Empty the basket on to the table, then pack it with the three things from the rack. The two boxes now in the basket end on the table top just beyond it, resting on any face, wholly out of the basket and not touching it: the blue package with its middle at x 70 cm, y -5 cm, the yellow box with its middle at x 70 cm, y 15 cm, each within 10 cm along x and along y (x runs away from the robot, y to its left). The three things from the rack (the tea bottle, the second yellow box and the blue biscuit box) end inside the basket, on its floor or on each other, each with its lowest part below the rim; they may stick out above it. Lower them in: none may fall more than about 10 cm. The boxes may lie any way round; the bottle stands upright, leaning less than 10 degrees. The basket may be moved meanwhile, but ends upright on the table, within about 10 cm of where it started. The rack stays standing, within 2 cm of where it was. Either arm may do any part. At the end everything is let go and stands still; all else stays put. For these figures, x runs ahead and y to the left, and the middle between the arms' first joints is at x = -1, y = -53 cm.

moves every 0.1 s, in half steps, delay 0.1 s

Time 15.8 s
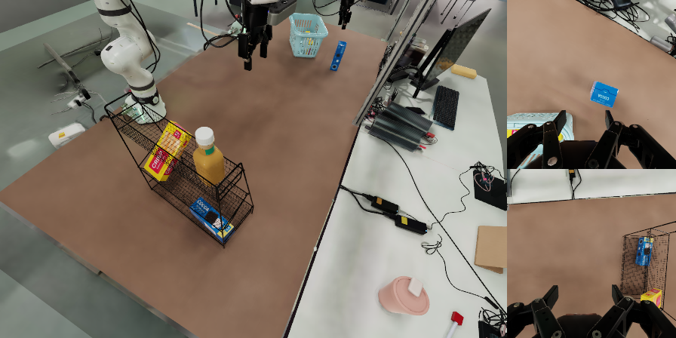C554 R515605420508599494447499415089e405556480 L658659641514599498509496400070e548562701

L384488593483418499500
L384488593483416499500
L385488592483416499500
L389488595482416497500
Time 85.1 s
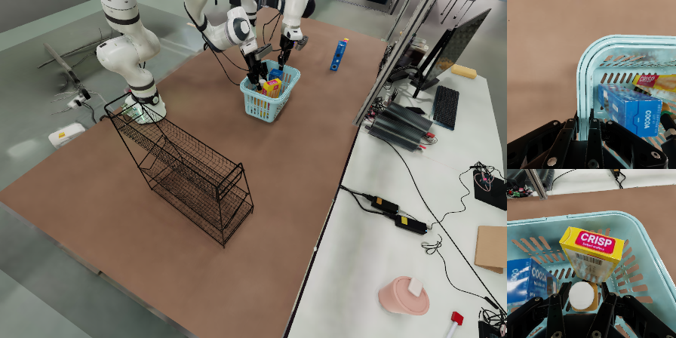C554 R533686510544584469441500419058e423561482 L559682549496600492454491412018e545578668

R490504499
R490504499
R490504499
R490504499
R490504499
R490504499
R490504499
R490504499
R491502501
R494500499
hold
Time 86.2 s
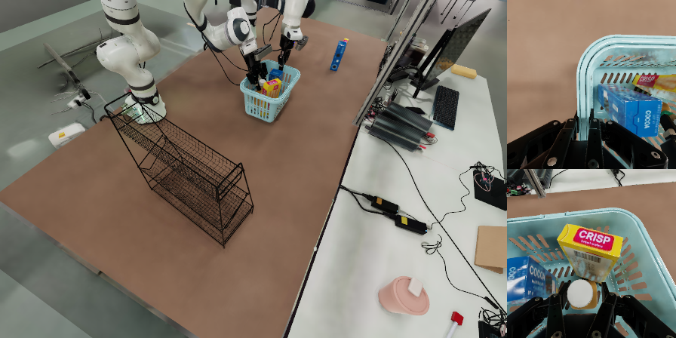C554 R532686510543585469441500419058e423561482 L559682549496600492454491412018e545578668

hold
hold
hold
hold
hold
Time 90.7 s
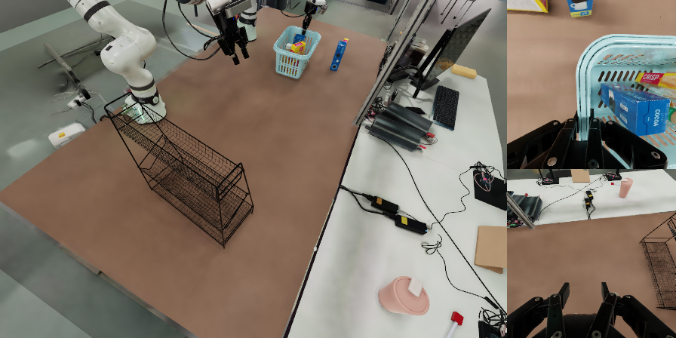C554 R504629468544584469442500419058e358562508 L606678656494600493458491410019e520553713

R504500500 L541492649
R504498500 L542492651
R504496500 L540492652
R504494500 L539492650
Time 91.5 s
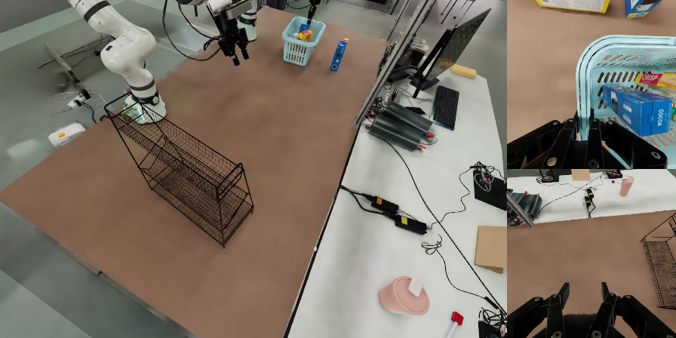C554 R504630468544585470442500418058e359562508 L622678696496600492460491409019e521553719

R503496498 L546494631
R503496498 L545496623
L539498601
L532498586
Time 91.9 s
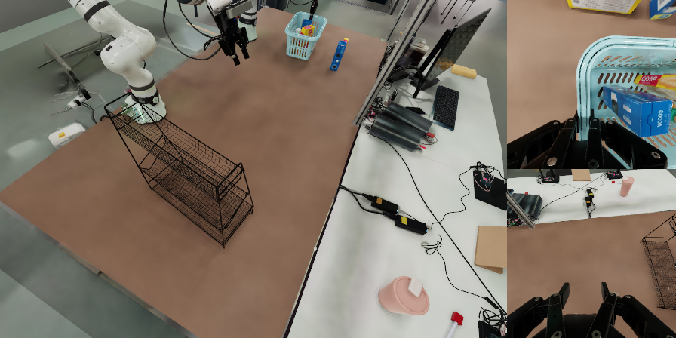C554 R505629468544585470442500418058e359562508 L628677715498600491461491409019e525553721

L522498562
L514498545
L506502529
L500506519
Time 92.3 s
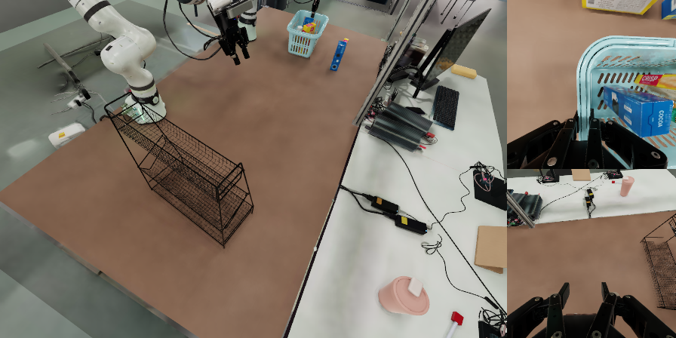C554 R505629468544585470442500418058e359562507 L632678723498600492460491409019e529554721

L496516512
L492526510
L492528510
L493532507
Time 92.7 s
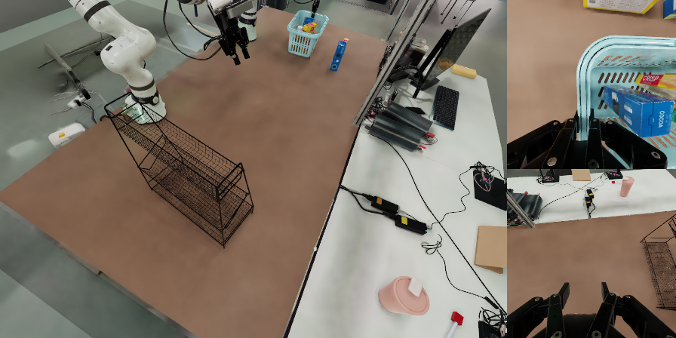C554 R505629468543585469442500418058e359562507 L633678724497600492460491409019e530554721

L493528504
L492522503
L492518503
L492514503
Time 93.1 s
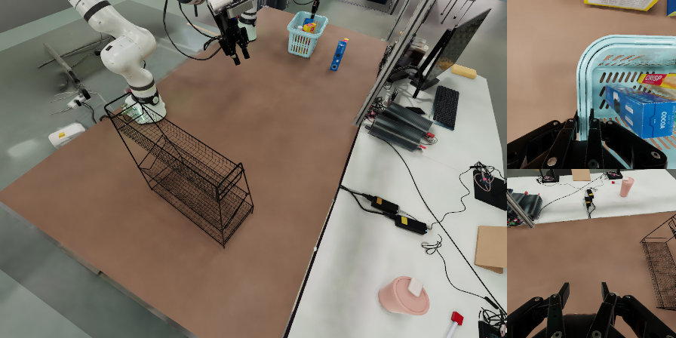C554 R505629468543585469443500418058e359562507 L633680724496600492460491409019e532554721

L494514501
L494514501
L492514503
L492512503
L491512501
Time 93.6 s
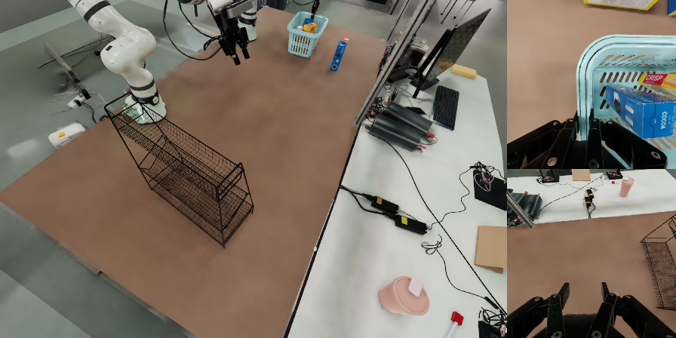C554 R505629468543585469443500418058e359562507 L633681724496600492460491409019e532555721

L491510501
L491510501
L491510501
L491510501
L491510501
L491510501
L490508499
L492506498
L495502496
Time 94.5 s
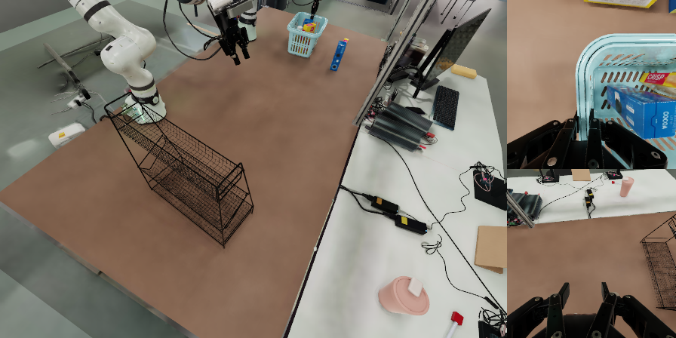C554 R505629468543585469442500418058e359562507 L632682725497600492459492409019e532555721

L497500495
L497500495
L497500495
L497500495
L497500495
L496498498498500501537
L498498501498500501537
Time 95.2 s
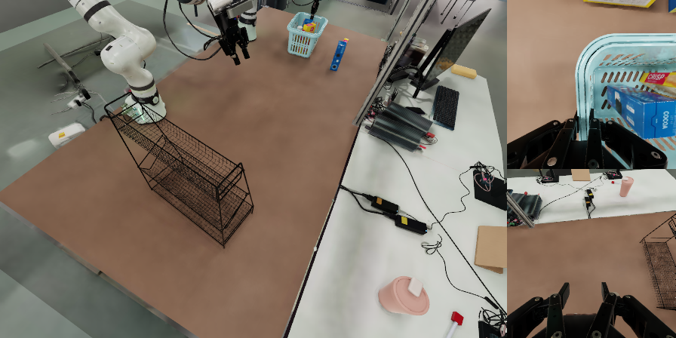C554 R505629468543585469442500418058e359562507 L632682725497600492459492409019e532555721

L498498501498498501537
L500494504500498500527
L503492508500498500517
L504492507500498500507
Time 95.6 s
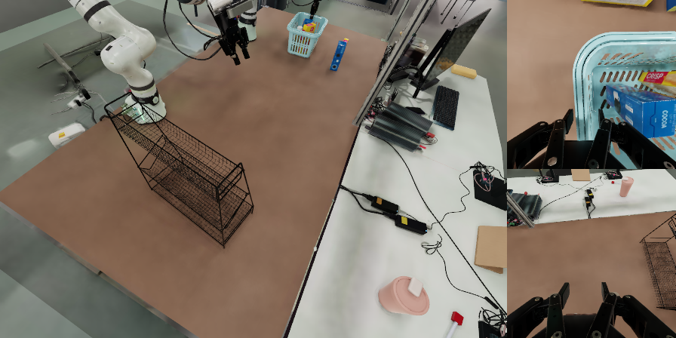C554 R505629468543585469442500418058e359562507 L632682724497600492458491410056e532555721

L504478507
L505464509
L505426509
L505388511
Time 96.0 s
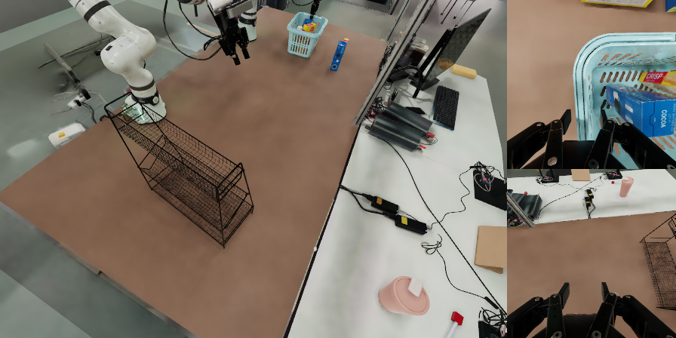C554 R505629468543585469442500418058e359562507 L632681724497600491457491410055e531554721

L496346500
L488316489
L480318479504494502500
L474332476507494503500
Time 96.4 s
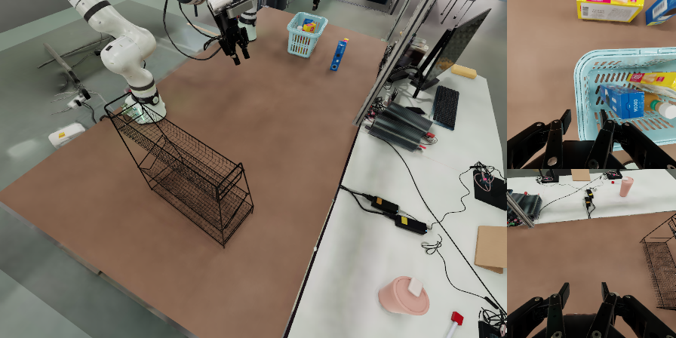C554 R505629468543585469442500418058e359562507 L632663722498599489456489411055e522553722

L476374484508492505500
L482412494508492505500
L490452506509492506500
L496476512509492506500
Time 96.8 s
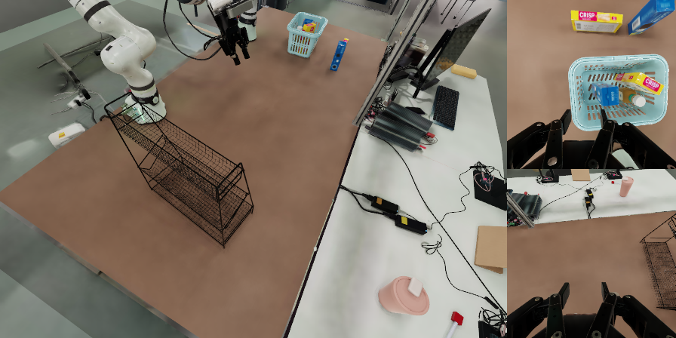C554 R505629468543585469442500418058e359562507 L629644717499599488456489411055e512553722

L498486515509492506500
L500488514509492506500
L500488514508492505500
L501488513508492505500
L502488515508492505500
L502488515508492505500
L502488515508492505500
L502488515508492505500
L502488515508492505500
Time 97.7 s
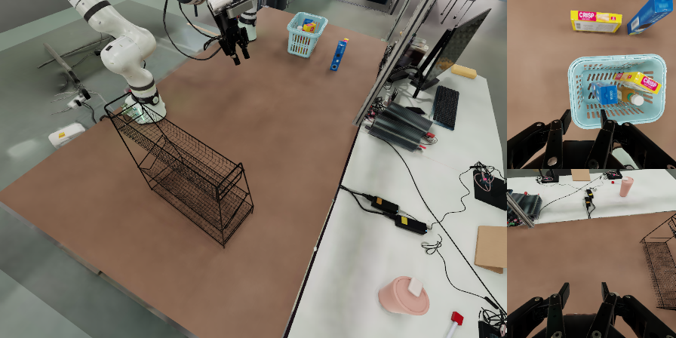C554 R505629468543585469442500418058e359562507 L629643717498599489456489411055e512553722

L502490511506494506500
L503492508505496504500
L504498502
L504502502
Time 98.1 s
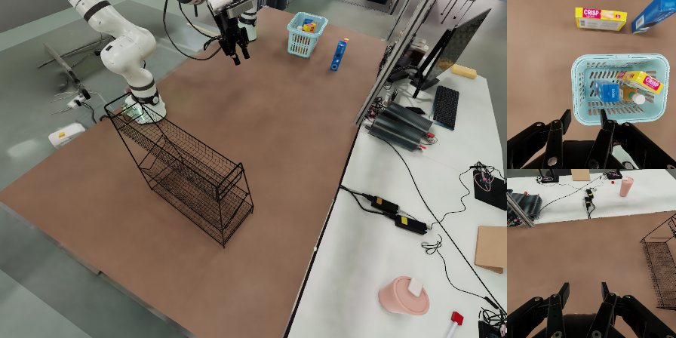C554 R505629468543585469442500418058e359562507 L628642718497600492459491409055e512553722

L504504502
L504504502
L504502502
hold
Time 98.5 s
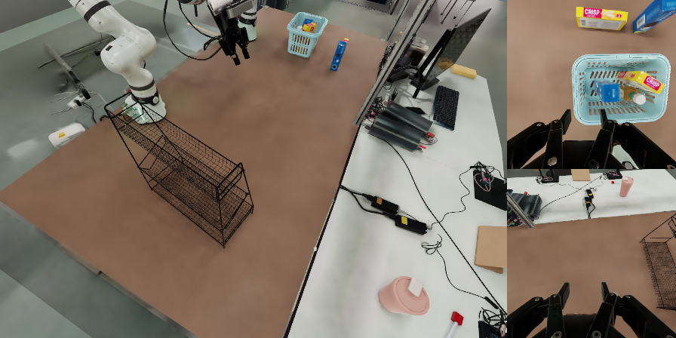C554 R505629468543585469442500418058e359562507 L629642718497600492459492409055e512553722

hold
hold
hold
hold
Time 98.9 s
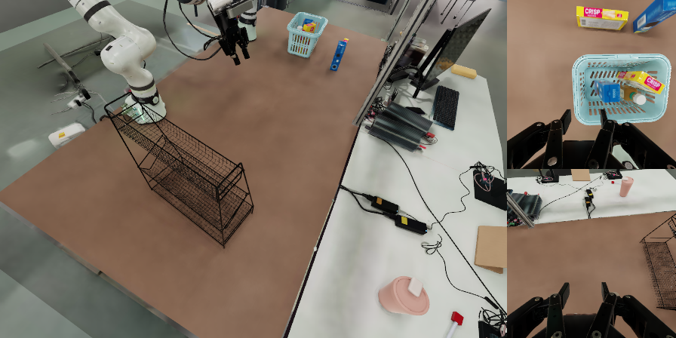C554 R505629468543585469442500418058e359562507 L629642719496600492459491409055e513553722

hold
hold
hold
hold
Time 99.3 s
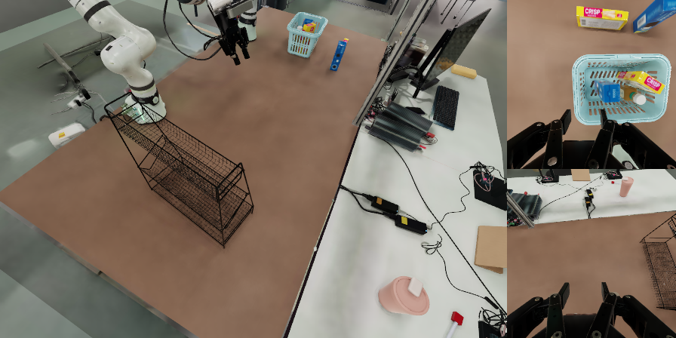C554 R505629468543585469442500418058e359562507 L629642719496600492459491409055e513553722

hold
hold
hold
hold
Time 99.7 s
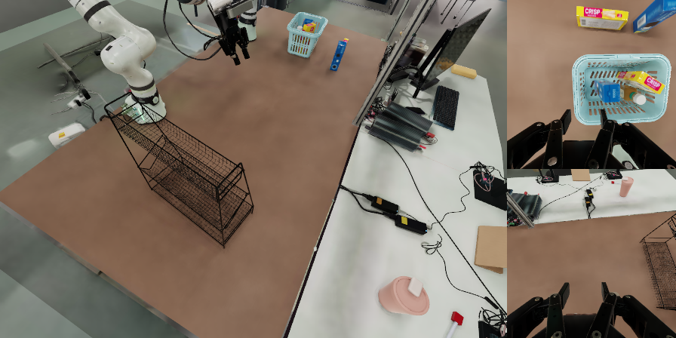C554 R505629468543585469442500418058e359562507 L629642719496600492459491409055e513553722

hold
hold
hold
hold
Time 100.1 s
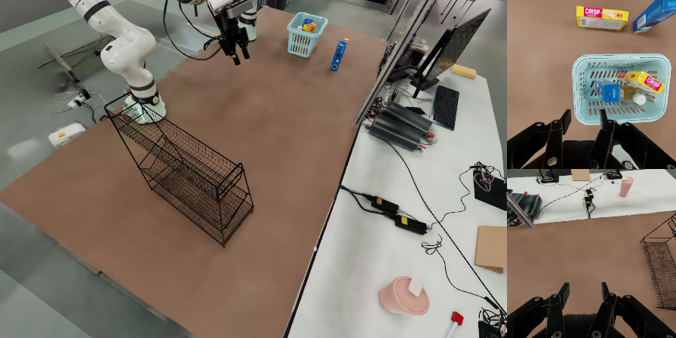C554 R505629468543585469442500418058e359562507 L629642719496600492459491409055e513553722

done
